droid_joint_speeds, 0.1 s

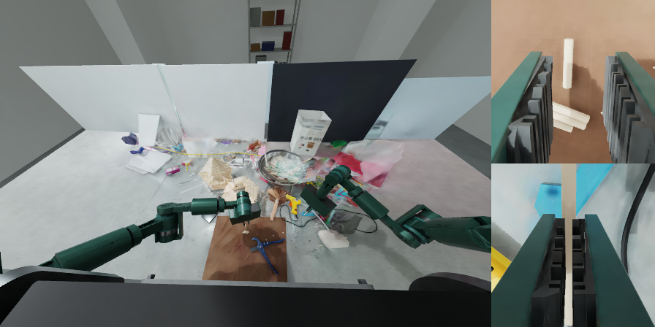R joints -78 64 73 -98 30 100 89, 395 -323 75, 1 1 -100, -81 -59 -1, 4. L joints 40 103 -10 -55 -47 81 -98, 333 38 52, 0 0 -100, 27 -96 0, 18. Torso joints 14. Base. Camera 59 0 844, 67 5 -74, 2 -100 -4

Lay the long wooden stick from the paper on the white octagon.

[-0.11, -0.40, 0.38, 0.19, 0.35, -0.16, -0.66, 1.00, 0.05, 0.04, 0.06, 0.17, 0.00, -0.15, 0.06, 0.77, 0.000, 0.000, 0.000, 0.00]
